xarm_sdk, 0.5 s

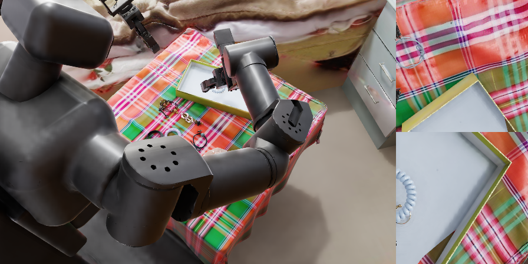R 528 11 59, 24 41 -88, 82 -58 -4, 54. L 493 262 109, 18 -40 -90, -35 -88 32, 16. Camera -86 -389 990, 40 32 -86, 62 -79 0
right.set_servo_cartesian([527.5, 10.9, 59.2, -177.3, -28.1, 53.4])
right.set_gripper_position(555)
left.set_servo_cartesian([493.4, 262.0, 109.2, 160.3, -17.0, -15.5])
left.set_gripper_position(161)

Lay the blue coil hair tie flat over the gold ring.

right.set_servo_cartesian([555.1, 10.7, 29.2, -177.6, -26.8, 49.3])
right.set_gripper_position(406)
left.set_gripper_position(167)
